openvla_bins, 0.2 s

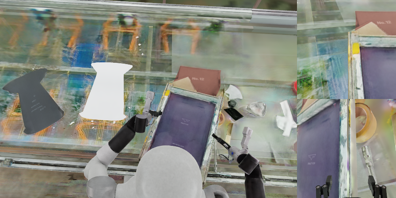R 412 232 1155, -22 -28 93, 79 52 34, 69. L 36 74 1247, 31 -22 93, 94 21 -26, 69. Camera 1254, 1 -43 -90

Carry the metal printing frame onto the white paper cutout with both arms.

128 128 128 128 128 128 255 137 137 128 127 117 137 255
